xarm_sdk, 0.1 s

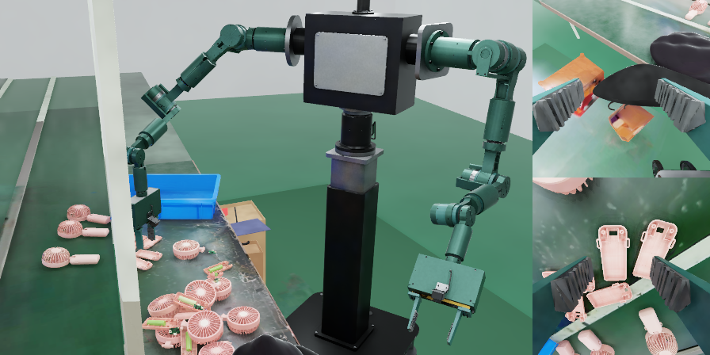R 456 -528 68, 0 1 -100, 98 21 0, 62. L 560 469 165, 75 1 -66, 2 -100 0, 80. Base. Camera 1631 749 911, -78 -52 -34, -56 83 0
right.set_servo_cartesian([455.5, -528.4, 68.1, 179.9, -0.5, 102.1])
right.set_gripper_position(662)
left.set_servo_cartesian([560.3, 469.2, 165.0, 179.8, -48.3, 1.1])
left.set_gripper_position(850)
base.move(0.0, 0.0, 0.0)

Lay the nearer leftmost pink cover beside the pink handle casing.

right.set_servo_cartesian([455.5, -528.3, 68.2, 179.9, -0.4, 102.1])
right.set_gripper_position(615)
left.set_servo_cartesian([560.3, 469.2, 165.0, 179.9, -48.3, 1.1])
